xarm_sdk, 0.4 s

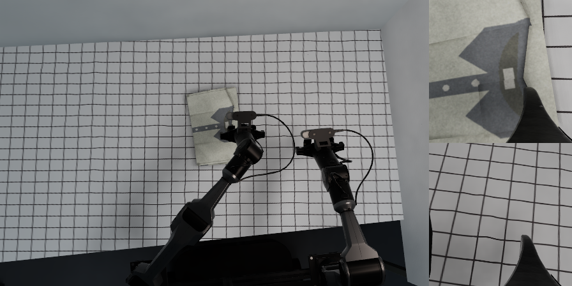R 433 -255 167, 63 5 -78, 7 -100 0, 41. L 487 -25 85, 49 6 -87, 1 -100 -7, 41. Camera 240 65 1461, 14 0 -99, -4 -100 0
right.set_servo_cartesian([432.7, -254.7, 167.2, -179.7, -39.0, 3.8])
right.set_gripper_position(350)
left.set_servo_cartesian([486.8, -24.9, 85.2, -175.5, -29.0, -1.6])
left.set_gripper_position(351)

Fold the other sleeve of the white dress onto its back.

right.set_servo_cartesian([432.5, -254.9, 167.1, -179.9, -38.9, 3.9])
right.set_gripper_position(356)
left.set_servo_cartesian([485.3, 24.9, 125.3, -173.2, -27.6, -3.1])
left.set_gripper_position(356)
